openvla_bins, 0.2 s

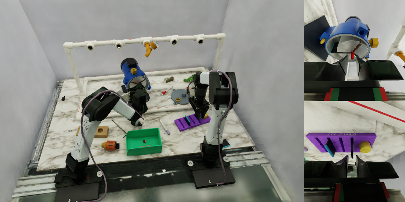R 275 81 1101, 1 73 69, 93 -26 26, 22. L -77 -87 1133, -32 -66 68, 6 -73 -68, 26. Camera 886, 0 -72 -70

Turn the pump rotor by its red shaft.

128 128 128 128 128 128 66 128 128 128 128 128 128 0
